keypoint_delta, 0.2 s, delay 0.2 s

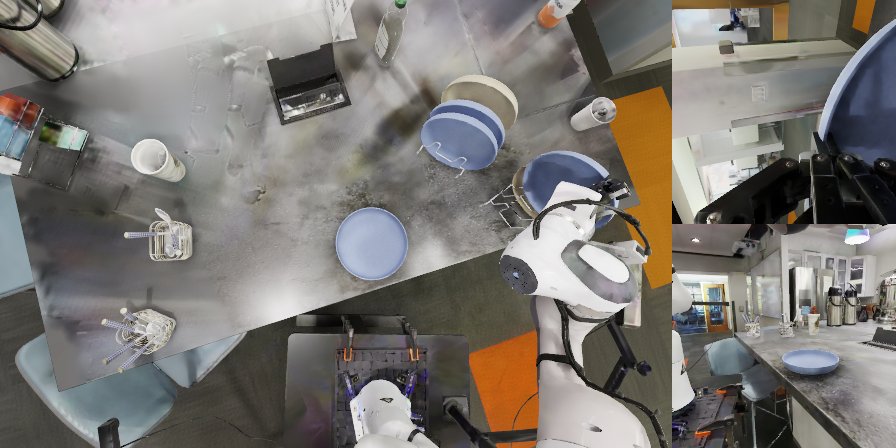R 601 639 152, 79 30 53, -29 95 -12, 4. Camera 988, 6 99 9, 100 -6 0

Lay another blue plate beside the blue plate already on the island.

R452492485489577455479562459
